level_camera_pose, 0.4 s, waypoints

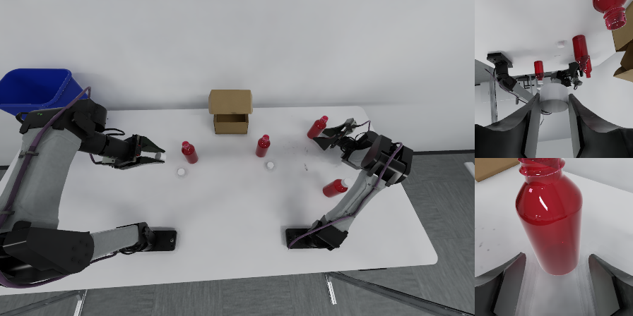R 438 692 480, -75 2 66, 66 12 74, 74. L -235 484 238, 51 85 13, -6 -12 99, 31. Camera 728, 3 90 44, 100 -3 0
R610673370425502566566512574074 L441621310551585513494488599031

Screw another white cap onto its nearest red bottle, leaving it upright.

R603671375425496566566501575072 L441621310551585513494488599026
